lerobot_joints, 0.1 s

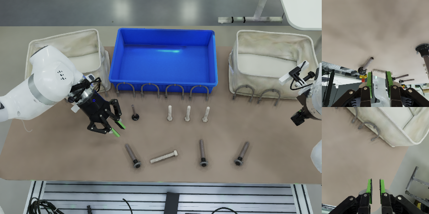R joints 29 -53 -16 -160 -40 119 3, 367 -409 190, 39 -23 -89, 47 -78 41, 16. L joints -49 -6 34 -141 -41 116 -47, 355 169 63, -34 -54 -77, 84 -54 1, 27. Camera -1 0 853, 49 3 -87, 2 -100 -2
{"right_j1.pos": 29.0, "right_j2.pos": -53.3, "right_j3.pos": -16.2, "right_j4.pos": -159.8, "right_j5.pos": -39.9, "right_j6.pos": 119.4, "right_j7.pos": 2.6, "right_grip.pos": 19, "left_j1.pos": -48.7, "left_j2.pos": -6.0, "left_j3.pos": 34.0, "left_j4.pos": -140.9, "left_j5.pos": -41.0, "left_j6.pos": 115.7, "left_j7.pos": -46.9, "left_grip.pos": 31}

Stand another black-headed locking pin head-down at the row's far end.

{"right_j1.pos": 29.0, "right_j2.pos": -53.3, "right_j3.pos": -16.2, "right_j4.pos": -159.8, "right_j5.pos": -39.9, "right_j6.pos": 119.4, "right_j7.pos": 2.6, "right_grip.pos": 20, "left_j1.pos": -50.1, "left_j2.pos": -3.4, "left_j3.pos": 32.7, "left_j4.pos": -138.3, "left_j5.pos": -38.2, "left_j6.pos": 110.5, "left_j7.pos": -43.2, "left_grip.pos": 31}
